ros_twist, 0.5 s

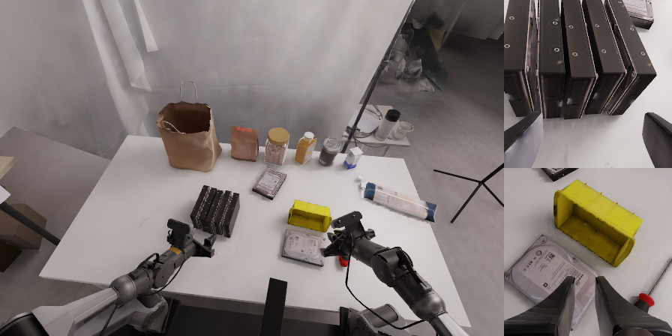R 217 -216 176, 61 26 -75, 42 -91 4, 16. L 215 200 105, 76 -34 -55, -31 -94 16, 74. Camera -117 25 871, 64 3 -77, 8 -100 2

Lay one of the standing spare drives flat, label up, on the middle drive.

right_twist: {linear: {x: 0.046, y: -0.020, z: 0.221}, angular: {x: 0.34, y: -0.72, z: -0.19}}
right_gripper: {position: 0.016}
left_twist: {linear: {x: 0.004, y: -0.083, z: -0.100}, angular: {x: 0.11, y: -0.04, z: 0.24}}
left_gripper: {position: 0.060}
